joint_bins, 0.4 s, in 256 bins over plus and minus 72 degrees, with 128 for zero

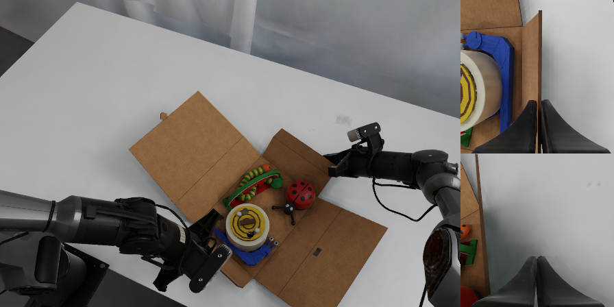R joints -13 133 -89 63 57 -83, 461 -103 42, 14 76 -63, 76 -49 -43, 0. L joints -52 81 -36 -6 27 55, 137 48 77, 16 -35 -92, -92 28 -27, 3. Camera 26 -50 732, 45 20 -87, 41 -91 0

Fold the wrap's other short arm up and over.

130 117 140 129 126 129 0 142 142 108 113 155 147 0
